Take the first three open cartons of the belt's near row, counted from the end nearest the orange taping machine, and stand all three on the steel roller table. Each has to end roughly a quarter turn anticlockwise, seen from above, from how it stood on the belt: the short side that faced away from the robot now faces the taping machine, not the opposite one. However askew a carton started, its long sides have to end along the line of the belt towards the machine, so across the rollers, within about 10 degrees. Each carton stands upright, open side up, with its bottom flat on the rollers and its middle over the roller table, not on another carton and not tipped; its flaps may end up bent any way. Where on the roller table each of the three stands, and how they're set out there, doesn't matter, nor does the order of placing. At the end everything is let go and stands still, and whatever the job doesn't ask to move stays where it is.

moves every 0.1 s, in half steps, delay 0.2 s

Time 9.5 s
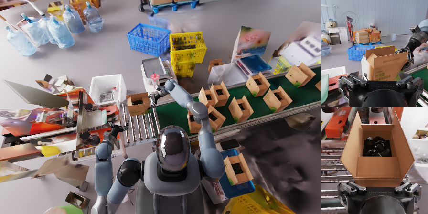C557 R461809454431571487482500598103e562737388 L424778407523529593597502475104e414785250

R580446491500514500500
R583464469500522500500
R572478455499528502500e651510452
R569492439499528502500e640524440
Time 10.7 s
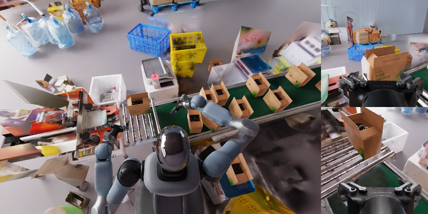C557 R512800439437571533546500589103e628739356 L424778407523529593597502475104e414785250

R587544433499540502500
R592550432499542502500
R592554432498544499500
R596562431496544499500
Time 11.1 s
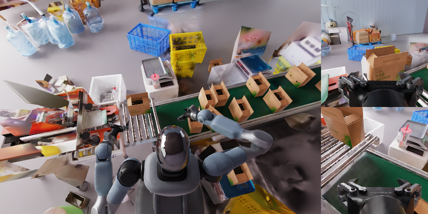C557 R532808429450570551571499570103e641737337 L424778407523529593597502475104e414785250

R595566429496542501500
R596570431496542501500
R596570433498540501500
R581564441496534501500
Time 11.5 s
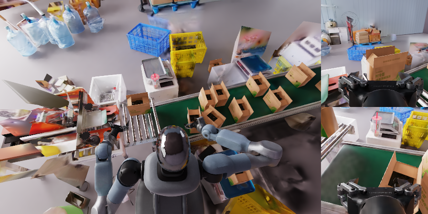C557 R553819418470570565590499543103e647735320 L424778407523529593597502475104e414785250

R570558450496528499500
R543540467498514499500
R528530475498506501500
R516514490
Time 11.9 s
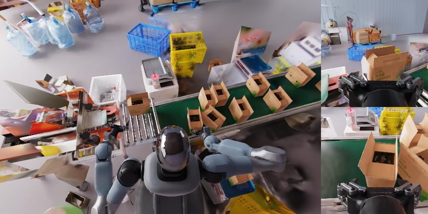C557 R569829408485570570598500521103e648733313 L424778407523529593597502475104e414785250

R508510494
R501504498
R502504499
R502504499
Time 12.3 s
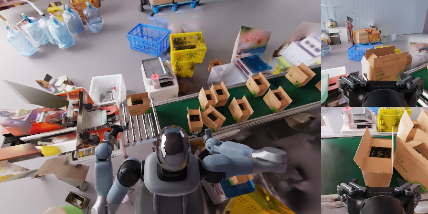C557 R572832406486570570598501519103e648732312 L424778407523529593597502475104e414785250

R502504501
hold
hold
hold
hold
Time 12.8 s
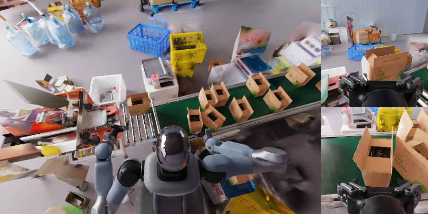C557 R572832406486570570598501519103e648733312 L424778407523529593597502475104e414785250

R495526517
R491550535
R497554539
R504544535
R498530527
R492520520
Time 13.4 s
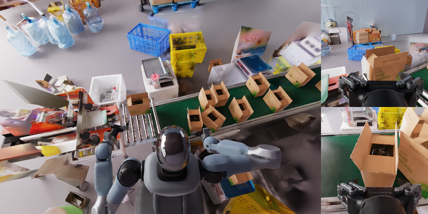C557 R570840412486571569598501519103e646739319 L424778407523529593597502475104e414785250

R494524525501510498500
R500534535500520500500
R500538542500520500500
R501536544500518500500
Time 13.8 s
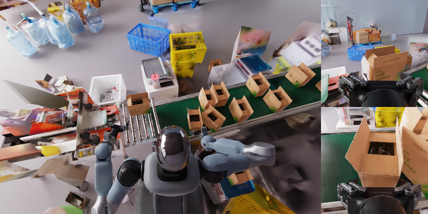C557 R569846417490571570599500514103e644745324 L424778407523529593597502475104e414785250

R502520528502510501500e483534514
R502504513e497516497
hold
R501496502
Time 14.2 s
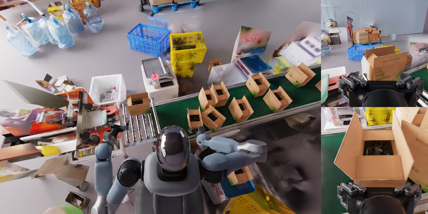C557 R569852423497571571600500505104e640752330 L424778407523529593597502475104e414785250

R499496502
R499496502
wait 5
R500500500500500500476
R500500500500500500476
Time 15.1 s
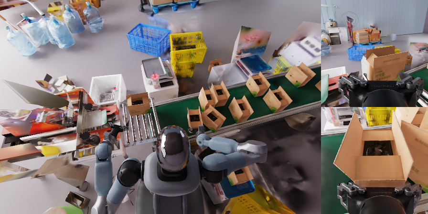C557 R569852423497570571600500504104e640753330 L424778407523529593597502475104e414785250

R498500501500500500483
R498500501500500500484
R494486500500498500484
R490472499500496500484
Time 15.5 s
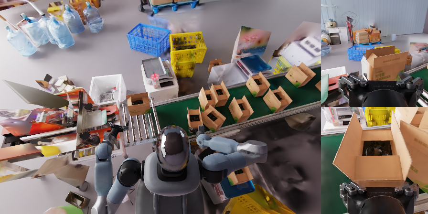C557 R570852423497570571600500504097e640752330 L424778407523529593597502475104e414785250

R470438497499480502490
R452406500501464502490
R440386505506452502490
R434386503508446502490
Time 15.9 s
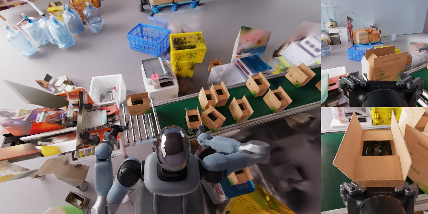C557 R566846420490573568599500515096e642748327 L424778407523529593597502475104e414785250

R434394505505444504490
R434400509504444501490
R433404515506446502490
R433410519506446502490e496498520
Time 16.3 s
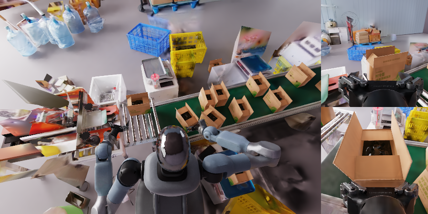C557 R552827417463573558585501553095e646737322 L424778407523529593597502475104e414785250

R428420522506446502490e487508542
R423422527505446504490
R417432527504446501490
R415438533504446501490
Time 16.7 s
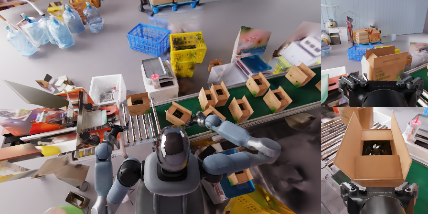C557 R537812417442572538556502583095e644736328 L424778407523529593597502475104e414785250

R403450531503446503490
R396462531503446503490
R382478529502448501490
R374488529502450501490
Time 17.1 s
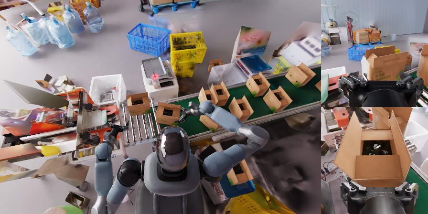C557 R517803420431571511517501599095e634738348 L424778407523529593597502475104e414785250

R371498526501464502490
R373506526502478501490
R392514524502490501490
R407516524e421526539
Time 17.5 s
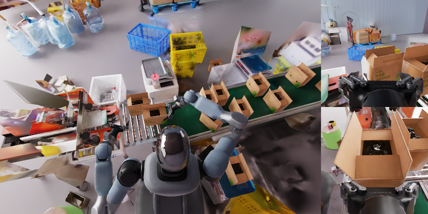C557 R491803423431571489485501599095e612739371 L424778407523529593597502475104e414785250

R442514524e447524522
R461506517
R483494514
R491492508
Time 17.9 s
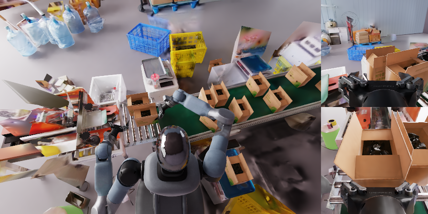C557 R475807426431572487482501598095e598742379 L424778407523529593597502475104e414785250

R494490505
R495488503
R495488503
R493488502
R496490501
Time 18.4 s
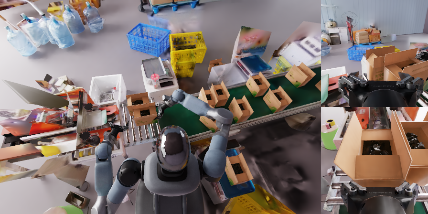C557 R474808427431572487482501598095e596743380 L424778407523529593597502475104e414785250

R498494501
R498496501
hold
hold
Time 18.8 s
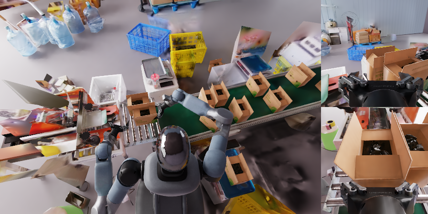C557 R474807427431571487482500598095e596743380 L424778407523529593597502475104e414785250

hold
R500510500
R500520500
R502526499
R502528499
R502522499
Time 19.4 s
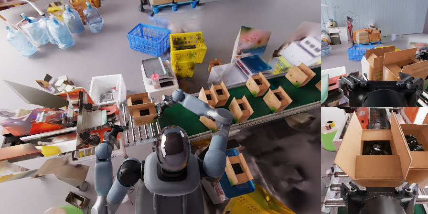C557 R473808428430570488482500598095e596743380 L424778407523529593597502475104e414785250

R502518499
R502514499
R503512497
R503508497
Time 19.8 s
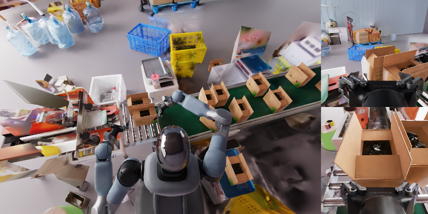C557 R473810428430570488482500598095e595745380 L424778407523529593597502475104e414785250

R503508497
R503508497
R503508497
R502506499
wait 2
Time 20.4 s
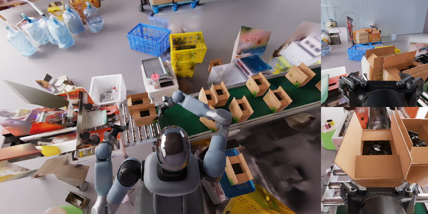C557 R473811428430571488482500598095e595745379 L424778407523529593597502475104e414785250

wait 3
R502502499498500499514
R502502499498500499509
R500500500500500500507
hold
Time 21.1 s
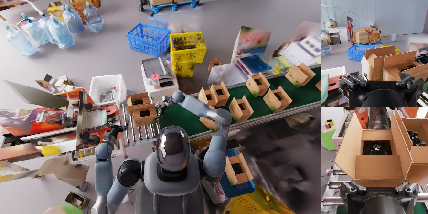C557 R473811428430571487482500598099e595745379 L424778407523529593597502475104e414785250

R508494502
R516486503
R538462507
R553442510
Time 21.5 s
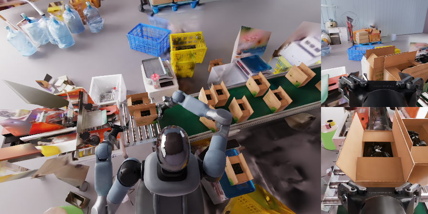C557 R474811427430571487482500598103e597744379 L424778407523529593597502475104e414785250

R578430511500506500500
R595428504500510500500
R610440496502514501500
R615454487502518501500
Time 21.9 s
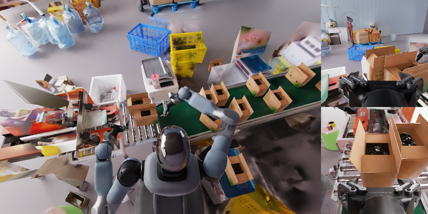C557 R487800429430571489485501599103e606739375 L424778407523529593597502475104e414785250

R618472482501522498500
R619480480500522500500
R622488478500522500500
R623498479500522500500
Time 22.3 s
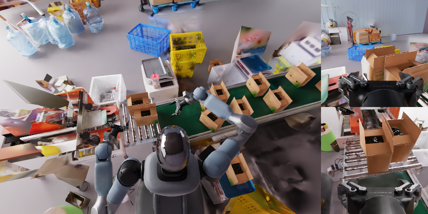C557 R512792427430571499499500600103e625735360 L424778407523529593597502475104e414785250

R624500477500522500500
R627500480500524500500
R629498481500524500500e548494389
R632500479500524500500e538492390
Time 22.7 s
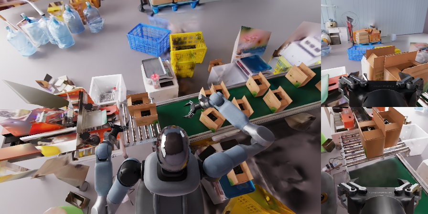C557 R539791424430571511516501599103e640732339 L424778407523529593597502475104e414785250

R634506480500524500500
R634512478500526500500
R634526480500526500500
R634540480500524500500
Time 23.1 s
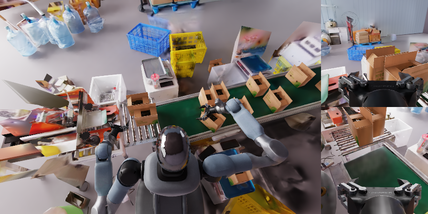C557 R566791420433571523533500594103e647729318 L424778407523529593597502475104e414785250

R634556480498524499500
R635562483498526499500
R628574485498524499500
R624582485496522499500
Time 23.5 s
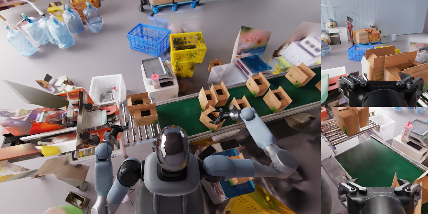C557 R593799417438570535548499588103e649724303 L424778407523529593597502475104e414785250

R614596489496522499500
R611602494499522498500
R587598495498516499500
R570588498498512499500
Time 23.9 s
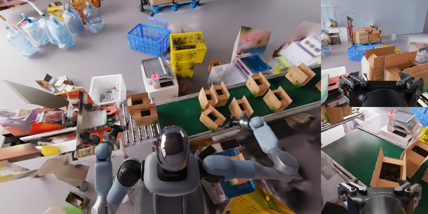C557 R615815415444570544561500579103e649723300 L424778407523529593597502475104e414785250

R548562500496508499500
R532542497496504499500
R515518500
R507510496
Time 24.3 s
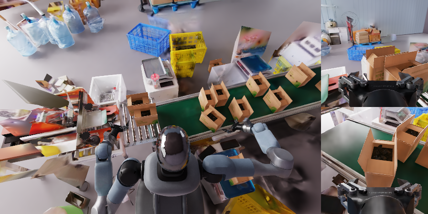C557 R627830415447570547566500575103e649726306 L424778407523529593597502475104e414785250

R505502497
R502502499
hold
hold
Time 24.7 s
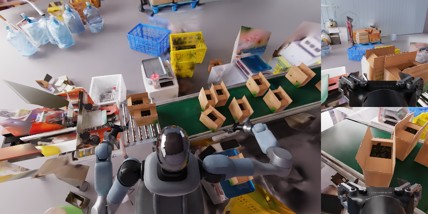C557 R628832415447571547567500575103e649727307 L424778407523529593597502475104e414785250

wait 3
R488526513500502500500
R475552528
R468556528
R479544527
R485530516
R481520507
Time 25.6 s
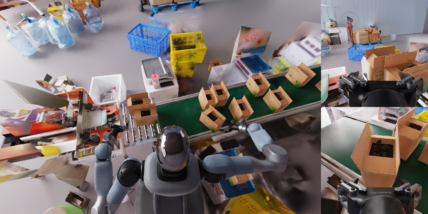C557 R623841420447571547567501574103e648731313 L424778407523529593597502475104e414785250

R479524513501510498500
R473534525500518500500
R465540527499516502500
R463538533501516502500
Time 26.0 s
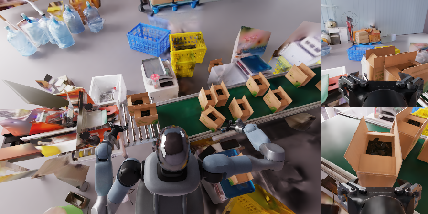C557 R621846423451571550571500570104e648734316 L424778407523529593597502475104e414785250

R475520522502508501500
R488506507
R492498506
R492496506
